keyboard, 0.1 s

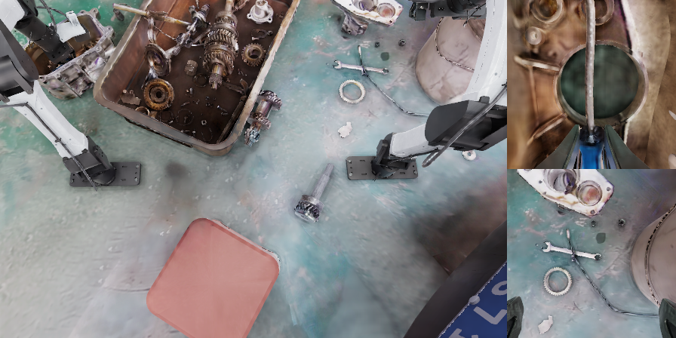R 402 586 529, -2 89 46, 100 1 3, 98. L -562 839 582, 9 99 7, 64 0 -77, 19. Camera 894, -1 96 27, 100 1 0

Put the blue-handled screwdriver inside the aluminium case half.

L> f1 x11
